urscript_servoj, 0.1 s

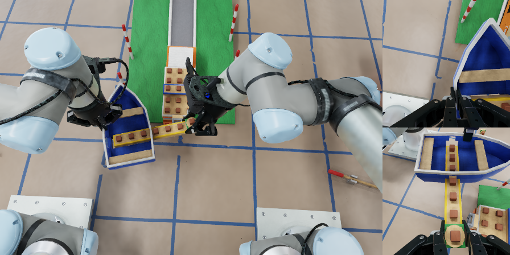R joints 103 -103 126 -112 -60 -94, 297 -31 203, -14 49 -86, 96 27 0, 32. L joints -101 -65 -126 -79 90 -23, 278 187 216, 0 0 -100, 20 -98 0, 5. Camera -4 -44 900, 39 1 -92, 5 -100 1
servoj([1.7926, -1.7897, 2.1927, -1.9518, -1.0505, -1.6343]) # right
rq_move(162) # right
servoj([-1.7565, -1.1261, -2.2068, -1.3737, 1.5667, -0.3988]) # left
rq_move(239) # left

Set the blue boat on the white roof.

servoj([1.8040, -1.7834, 2.1877, -1.9617, -1.0501, -1.6215]) # right
rq_move(255) # right
rq_move(255) # left
